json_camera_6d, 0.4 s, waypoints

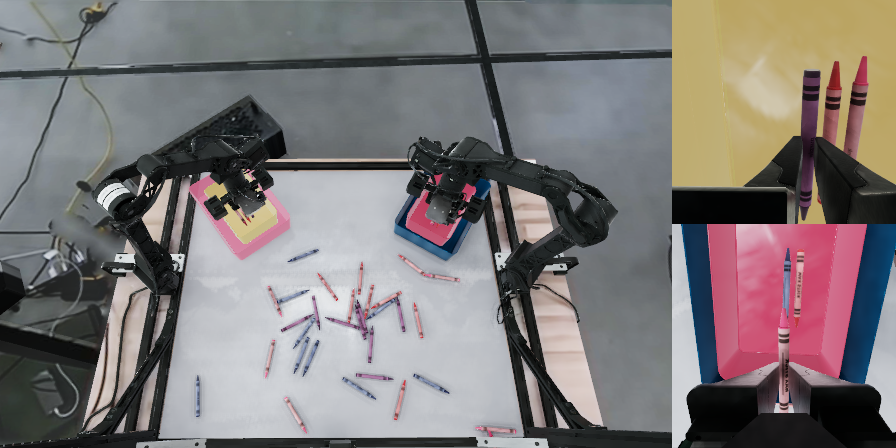R 267 -37 1025, 1 42 91, 87 44 -21, 7. L -259 -54 1123, 0 42 91, -79 55 -26, 7. Camera 1036, 0 -42 -91
{"right": {"position": [0.267, -0.037, 1.025], "rotation": [0.485, -0.794, 0.366, 0.875, 0.437, -0.210], "gripper": 0.007}, "left": {"position": [-0.259, -0.054, 1.123], "rotation": [0.612, 0.719, -0.329, -0.791, 0.554, -0.260], "gripper": 0.007}}

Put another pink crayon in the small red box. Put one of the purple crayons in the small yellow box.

{"right": {"position": [0.285, -0.054, 1.104], "rotation": [0.521, -0.778, 0.351, 0.854, 0.470, -0.223], "gripper": 0.000}, "left": {"position": [-0.259, -0.051, 1.128], "rotation": [0.612, 0.720, -0.328, -0.791, 0.555, -0.259], "gripper": 0.022}}
